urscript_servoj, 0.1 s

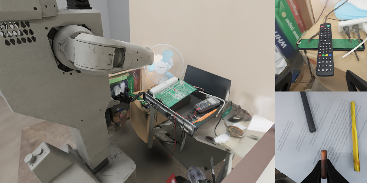R joints -74 9 102 100 -110 -42 -46, 268 394 152, 12 50 -86, 97 -22 1, 8. L joints -16 6 -16 -93 3 13 -28, 515 160 -103, 89 19 -41, 13 -97 -18, 80. Camera -240 -600 638, 64 55 -54, 65 -76 0
servoj([-1.2835, 0.1526, 1.7781, 1.7385, -1.9203, -0.7245, -0.8101]) # right
rq_move(232) # right
servoj([-0.2739, 0.1050, -0.2812, -1.6230, 0.0501, 0.2229, -0.4842]) # left
rq_move(28) # left

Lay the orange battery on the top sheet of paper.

servoj([-1.2763, 0.1536, 1.7903, 1.7373, -1.9065, -0.7091, -0.8101]) # right
rq_move(248) # right
rq_move(25) # left
